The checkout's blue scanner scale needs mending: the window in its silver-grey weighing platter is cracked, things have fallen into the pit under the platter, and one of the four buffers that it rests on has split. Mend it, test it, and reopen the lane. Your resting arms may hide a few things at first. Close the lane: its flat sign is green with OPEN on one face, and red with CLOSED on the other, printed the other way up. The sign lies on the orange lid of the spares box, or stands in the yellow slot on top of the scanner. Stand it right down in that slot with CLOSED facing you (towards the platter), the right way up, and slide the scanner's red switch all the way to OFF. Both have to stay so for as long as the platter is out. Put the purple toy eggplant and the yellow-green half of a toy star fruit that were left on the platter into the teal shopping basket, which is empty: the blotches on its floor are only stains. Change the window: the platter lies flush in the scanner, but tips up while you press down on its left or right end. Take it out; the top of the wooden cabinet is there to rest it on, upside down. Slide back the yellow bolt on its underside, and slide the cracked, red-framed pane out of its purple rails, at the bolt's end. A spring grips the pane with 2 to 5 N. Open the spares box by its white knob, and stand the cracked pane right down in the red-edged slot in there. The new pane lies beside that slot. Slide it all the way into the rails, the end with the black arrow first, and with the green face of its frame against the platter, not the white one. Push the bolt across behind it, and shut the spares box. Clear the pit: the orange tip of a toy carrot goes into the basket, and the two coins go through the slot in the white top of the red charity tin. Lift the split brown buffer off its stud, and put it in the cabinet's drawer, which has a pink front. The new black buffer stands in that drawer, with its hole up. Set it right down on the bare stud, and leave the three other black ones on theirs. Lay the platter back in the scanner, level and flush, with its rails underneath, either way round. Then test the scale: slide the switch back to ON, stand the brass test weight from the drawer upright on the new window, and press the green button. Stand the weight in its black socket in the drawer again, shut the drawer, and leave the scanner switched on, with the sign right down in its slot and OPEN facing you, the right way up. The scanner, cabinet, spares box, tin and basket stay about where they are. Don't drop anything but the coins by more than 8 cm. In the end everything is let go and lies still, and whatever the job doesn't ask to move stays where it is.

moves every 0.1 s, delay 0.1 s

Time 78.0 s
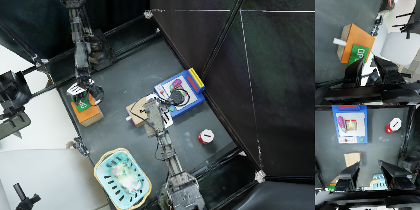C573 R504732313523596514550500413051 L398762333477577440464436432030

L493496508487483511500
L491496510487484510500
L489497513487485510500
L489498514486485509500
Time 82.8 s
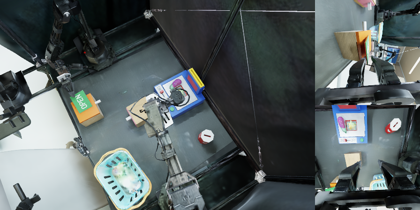C573 R504732313523596514550500413051 L391765342551538423519408467016

L503496498
L502497499
L503498499
L502498499499499501494
L502498499499499501494
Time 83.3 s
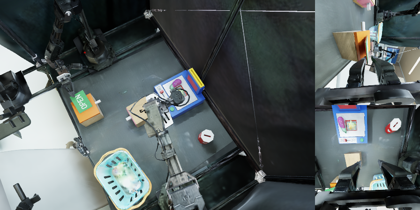C573 R504732313523596514550500413051 L391764342551538423519408467014

L502498499499499501492
L501499499499499501493
L501499499500500501495
hold
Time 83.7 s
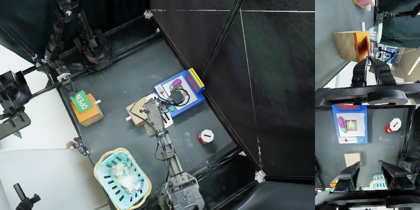C573 R504732313523596514550500413051 L392763341551538423520408468004

hold
hold
L500501501500500499504
hold
hold
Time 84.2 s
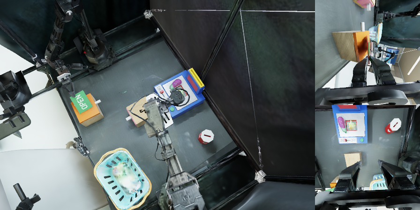C573 R504732313523596514550500413051 L392763341551538423521408468004

hold
hold
L499496500
L500491500
L502484499499503502500
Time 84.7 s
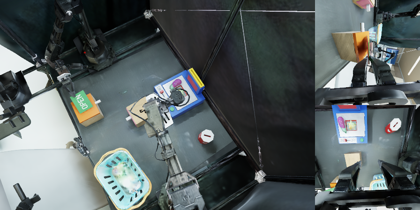C573 R504732313523596514550500413051 L392762341552538423520407468004

L505479498497505504500
L512483498494509508500
L520489498492512510500
L527493497491513511500
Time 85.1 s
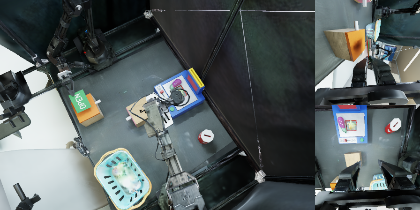C573 R504732313523596514550500413051 L395756340540536416525407472004

L531494497490513512500
L535495497492510511500
L537494498494507509500
L539494498498504505500
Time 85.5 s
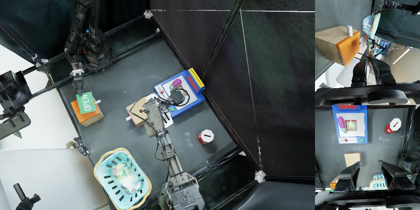C573 R504732313523596514550500413051 L407752339525530408536409480004

L540495498502502503500
L526499499503501501500
L526498498507500500500
L528493494509500501500
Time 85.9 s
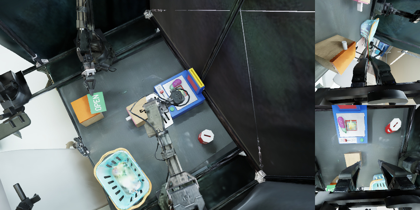C573 R504732313523596514550500413051 L418751338522533408538410477004

L531492494508497502500
L535492495510496502500
L534490494513498504500
L533491494512497504500
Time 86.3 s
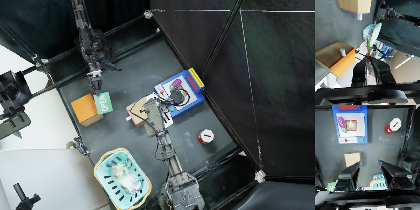C573 R504732313523596514550500413051 L429749337524546414542415466004

L535491495514498504500
L535492494517501503500
L538492495520501501500
L536492496521502499500
